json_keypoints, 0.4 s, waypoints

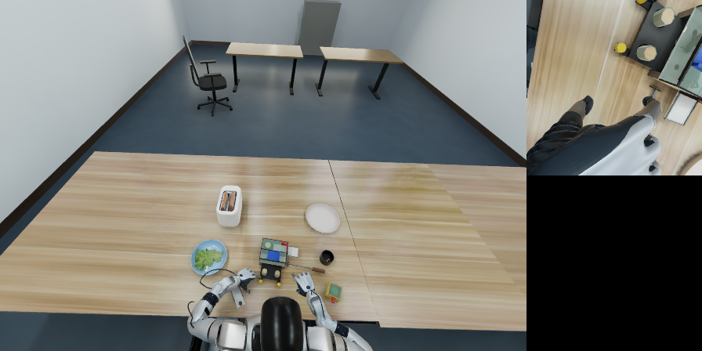R 218 -113 122, 19 17 -97, 91 32 24, 57, tips 12 65 137, 13 137 134, -5 80 89, -20 82 88, -33 86 82. L 223 97 17, -30 -37 -88, 77 -63 1, 71, tips -11 58 136, -15 147 129, 7 81 87, 20 83 85, 34 87 79. Camera -50 65 1147, 68 1 -74, 6 -100 3
{"right": {"points": [194.9, -133.7, 237.9, 183.0, -125.3, 112.8, 253.2, -100.5, 131.3], "thumb": [11.6, 64.6, 137.3], "index": [12.8, 137.3, 134.4], "middle": [-5.3, 79.5, 89.2], "ring": [-19.7, 81.9, 87.6], "little": [-33.4, 85.6, 81.9]}, "left": {"points": [258.6, 141.5, 122.0, 258.1, 67.7, 17.0, 187.8, 125.4, 16.1], "thumb": [-11.2, 58.3, 136.0], "index": [-14.8, 147.0, 128.8], "middle": [6.8, 81.0, 87.0], "ring": [20.2, 82.7, 84.8], "little": [34.1, 87.2, 78.7]}}

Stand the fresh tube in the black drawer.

{"right": {"points": [192.8, -142.0, 239.9, 179.5, -135.5, 114.3, 252.8, -109.3, 133.4], "index": [12.8, 137.1, 134.4], "ring": [-19.7, 81.9, 87.7]}, "left": {"points": [257.3, 141.8, 122.4, 258.2, 67.9, 17.4, 187.2, 125.3, 16.1], "thumb": [-11.1, 58.4, 136.0], "index": [-14.7, 146.8, 128.9]}}
